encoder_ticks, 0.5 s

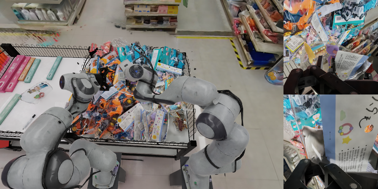R joints 8 14 38 -110 -40 150 -15, 533 185 472, 54 25 -81, -84 12 -53, 72. L joints -18 -35 24 -154 -47 147 139, 482 280 503, 55 -54 -64, 78 6 62, 88. Camera -129 46 1343, 51 3 -86, 5 -100 -1
2142,2203,2484,800,1590,3754,1875,72,1845,1646,2324,301,1510,3721,3624,88

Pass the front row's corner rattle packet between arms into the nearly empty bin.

2142,2203,2484,800,1590,3754,1875,32,1817,1659,2329,336,1510,3726,3661,88
